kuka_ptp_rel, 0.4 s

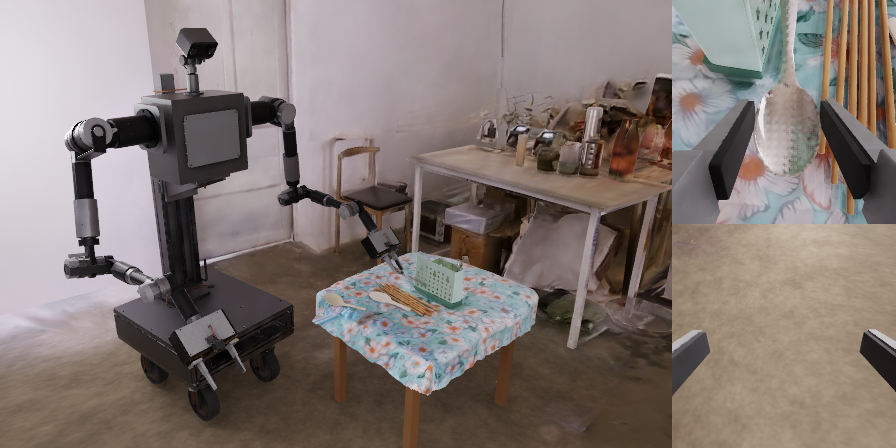R joints 109 -77 -87 -78 17 50 -7, 709 -422 124, 74 0 -67, 0 -100 0, 82. L joints -82 -78 102 -103 2 49 -19, 632 463 87, 69 -2 -72, -1 -100 2, 33. Torso joints 416. Base. Camera 1644 -1095 945, -61 72 -34, 76 65 0

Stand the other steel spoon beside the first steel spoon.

L: PTP_REL {A1 -8.17, A2 6.32, A3 5.01, A4 -6.11, A5 -5.15, A6 12.81, A7 5.64}
L: GRIP(27.0)
